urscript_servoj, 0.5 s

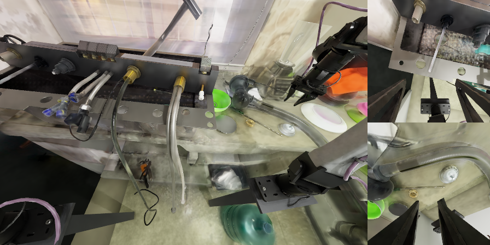R joints -28 104 87 -74 0 21, 293 -549 152, -1 1 -100, -75 -66 0, 35. L joints 14 74 90 -80 6 11, 271 442 314, 45 -1 -89, 1 -100 2, 90. Camera -17 -15 463, 59 -13 -80, -13 -99 6
servoj([-0.4891, 1.8075, 1.5115, -1.2858, -0.0069, 0.3653]) # right
rq_move(156) # right
servoj([0.2382, 1.2995, 1.5779, -1.3957, 0.1123, 0.1978]) # left
rq_move(0) # left

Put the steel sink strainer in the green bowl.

servoj([-0.7375, 1.8075, 1.3309, -1.1017, 0.0039, 0.3545]) # right
rq_move(157) # right
